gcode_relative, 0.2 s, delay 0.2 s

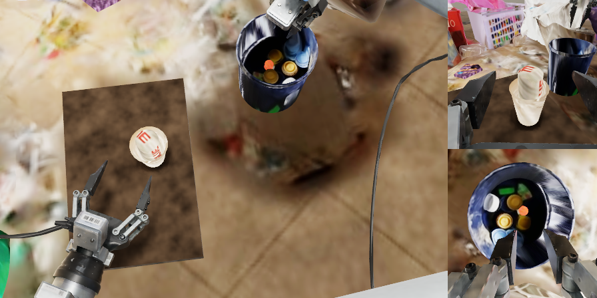R 579 -147 236, -2 19 -98, 71 70 12, 28. L 375 159 268, 84 -53 -15, -53 -85 1, 74. Camera 108 66 1175, 29 -7 -96, -22 -97 0

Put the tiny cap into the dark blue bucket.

M2
